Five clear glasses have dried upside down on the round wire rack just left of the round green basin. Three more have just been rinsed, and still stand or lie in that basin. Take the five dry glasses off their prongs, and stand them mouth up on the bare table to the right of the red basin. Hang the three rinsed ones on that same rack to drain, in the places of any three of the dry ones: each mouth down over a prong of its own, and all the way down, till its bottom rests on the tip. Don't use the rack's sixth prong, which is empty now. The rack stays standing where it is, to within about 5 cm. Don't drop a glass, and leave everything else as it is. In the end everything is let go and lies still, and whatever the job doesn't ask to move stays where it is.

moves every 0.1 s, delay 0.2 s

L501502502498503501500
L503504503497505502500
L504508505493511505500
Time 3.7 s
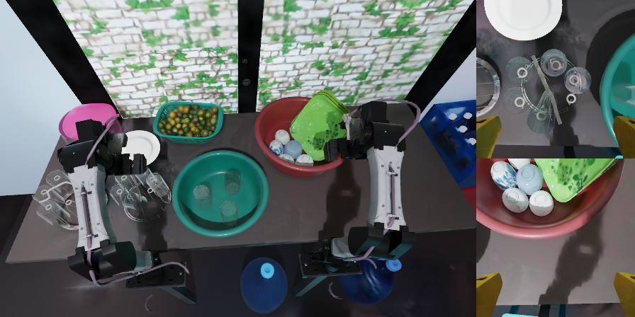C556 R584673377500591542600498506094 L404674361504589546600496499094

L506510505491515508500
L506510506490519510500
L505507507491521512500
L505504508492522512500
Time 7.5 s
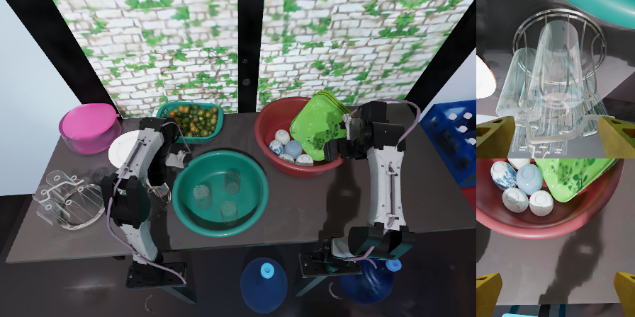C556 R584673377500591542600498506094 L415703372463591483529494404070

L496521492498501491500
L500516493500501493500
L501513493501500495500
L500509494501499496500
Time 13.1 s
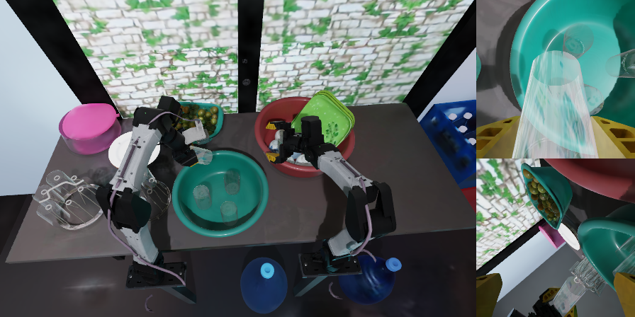C556 R524693402421541545502576435094 L457685382544590507525496403055

L556500516491503475490
L556499515490503474490
L556498515490503474490
L556497515490503474490
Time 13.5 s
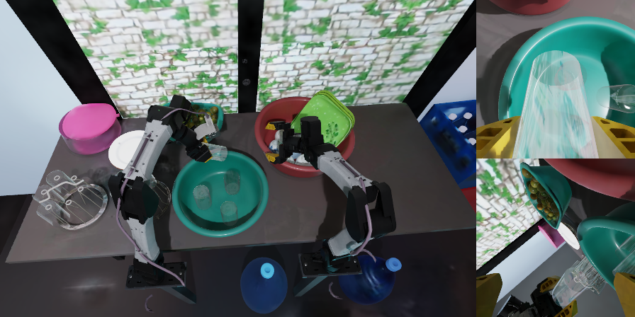C556 R524693402421541545502575434094 L470689388560580501522484404055

L556496514490504474490
L554495512490504475490
L549493509490504476490
L542491506491504479490
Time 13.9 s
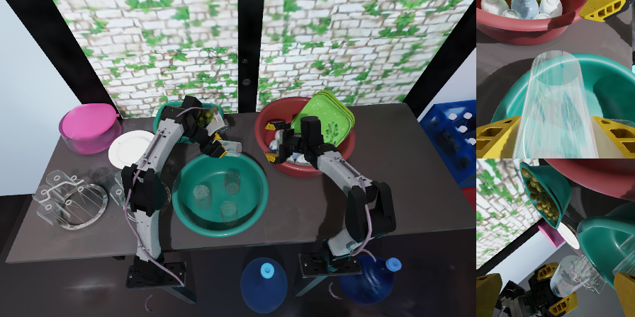C556 R523694402420541545502575434094 L483693395574567495517474405055

L536488504493504481490
L532487504494505483490
L529487503495505484490
L526489503496505486490
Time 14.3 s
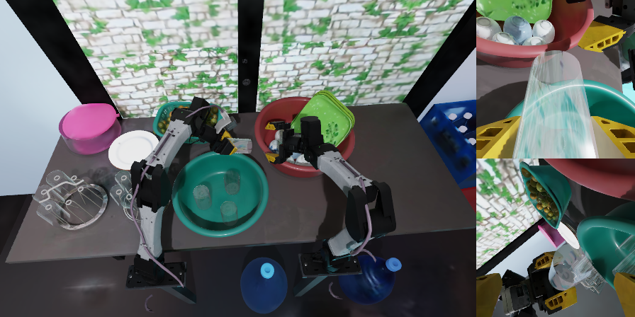C556 R523694402420541544502575434094 L491695399583555491513466407055

L524490501496505487490
L523489501496505488490
L523489501496505488490
L523489501497505488490
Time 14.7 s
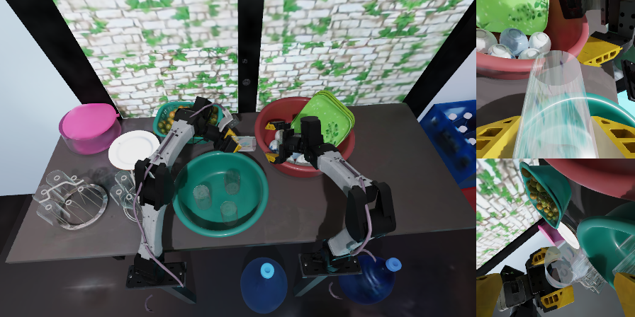C556 R523694402420541544502575434094 L495694401587548490509463407055

L520489500497505489490
L517490497497505491490
L515490497498504492490
L515490497499504492490
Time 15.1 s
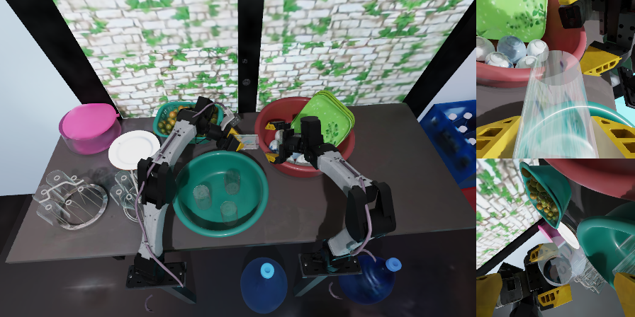C556 R523694402420541544502575434094 L498694402589544489507462408055

L514491496498504493490
L513493493497505494490
L511494494498504494490
L507495497499503496490
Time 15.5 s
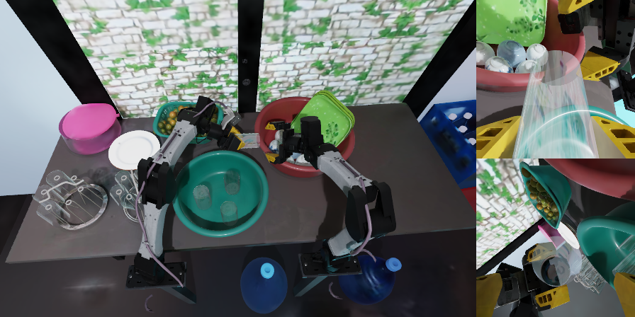C556 R523694402420541544502575434094 L499693403590542488506462408055

L503496499499502497490
hold
hold
hold
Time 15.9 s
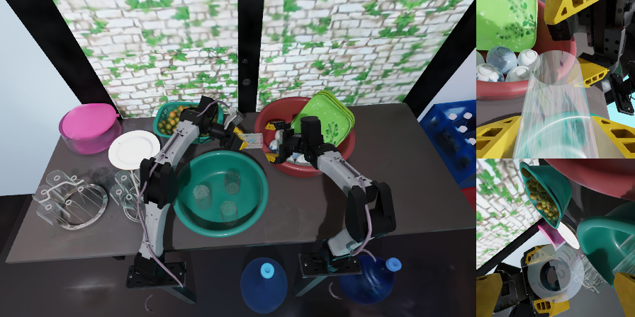C556 R523694402420541544502575434094 L502692401591537485501460408055

hold
hold
hold
hold
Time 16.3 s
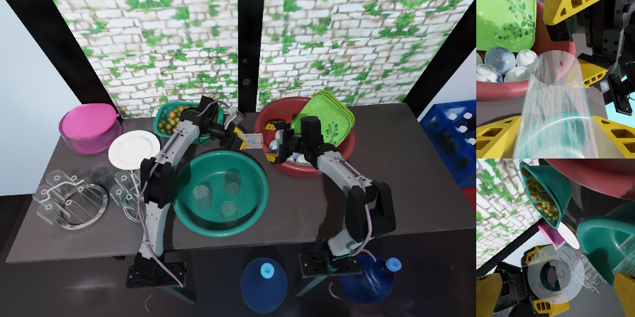C556 R523694402420541544502575434094 L502692401592537484501459409055

hold
R489499503500501500492
R481499506501502500492
R476499508501504500500
R485497509501505500500
R490496510500506499500
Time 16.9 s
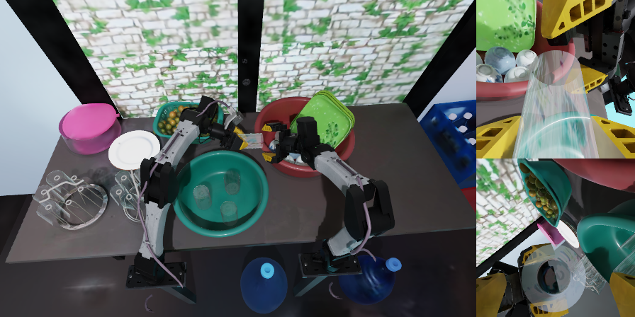C556 R519694402420540544502576434087 L502692401592537484501459409055

R491496510501505499500
R490494510502505499500
R490492509502504500500
R491490509503504500500
